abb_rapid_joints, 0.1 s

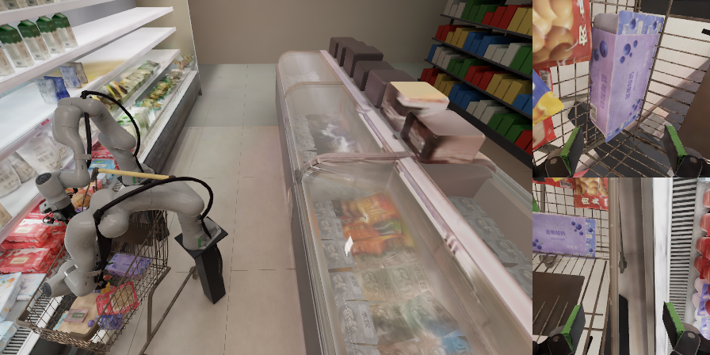R joints 25 13 11 -129 -3 142 -2, 433 -83 310, -1 1 -100, 66 -75 -1, 87. L joints -3 59 -15 -96 -16 114 47, 415 152 97, -67 -29 -68, -49 -52 70, 88. Camera 408 1348 1426, -57 -54 -62, -69 72 0
T_ROB_R: MoveAbsJ [25.5,13.2,10.7,-129.5,-2.9,141.7,-2.4], vmax, fine, tool0;
T_ROB_R: g_MoveTo 87.2;
T_ROB_L: MoveAbsJ [-3.4,59.4,-15.0,-96.1,-15.7,114.5,47.1], vmax, fine, tool0;
T_ROB_L: g_MoveTo 87.6;

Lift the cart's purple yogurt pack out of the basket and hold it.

T_ROB_R: MoveAbsJ [26.3,12.7,10.4,-130.6,-3.8,142.3,0.9], vmax, fine, tool0;
T_ROB_R: g_MoveTo 87.6;
T_ROB_L: g_MoveTo 87.5;
